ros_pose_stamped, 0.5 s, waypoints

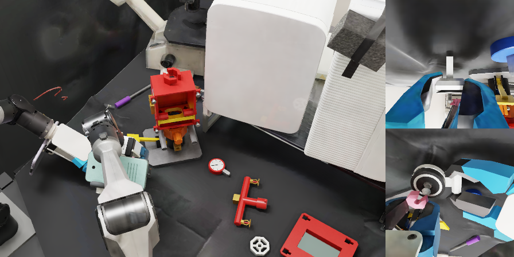R 341 52 85, 34 13 -93, -39 92 -2, 30. L 296 95 48, 29 -72 -62, 92 39 -2, 32. Camera -191 -482 1119, 53 34 -78, 54 -84 0
right_pose: {position: {x: 0.3413, y: 0.0524, z: 0.0852}, orientation: {x: -0.196, y: 0.963, z: 0.029, w: 0.182}}
right_gripper: {position: 0.0304}
left_pose: {position: {x: 0.2957, y: 0.0954, z: 0.0477}, orientation: {x: 0.495, y: 0.753, z: -0.247, w: 0.356}}
left_gripper: {position: 0.0316}

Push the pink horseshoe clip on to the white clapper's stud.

right_pose: {position: {x: 0.3402, y: 0.0527, z: 0.0742}, orientation: {x: -0.195, y: 0.962, z: 0.022, w: 0.193}}
right_gripper: {position: 0.0000}
left_pose: {position: {x: 0.2955, y: 0.0953, z: 0.0476}, orientation: {x: 0.495, y: 0.753, z: -0.247, w: 0.356}}
left_gripper: {position: 0.0000}
